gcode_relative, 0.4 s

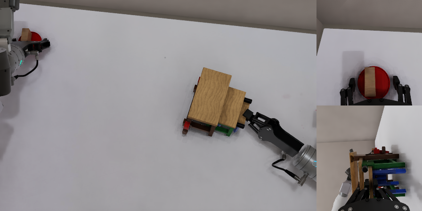R 523 -114 76, 48 87 0, 0 0 -100, 7. L 652 445 18, 63 11 -77, 16 -99 0, 72. Camera 188 36 993, 33 5 -94, 16 -99 0

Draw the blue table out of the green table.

T1 G91 G1 X-5.9 Y-36.8 Z0.0 A0.0 B0.0 C0.0 S0.0
T2 G91 G1 X-0.2 Y0.2 Z-0.3
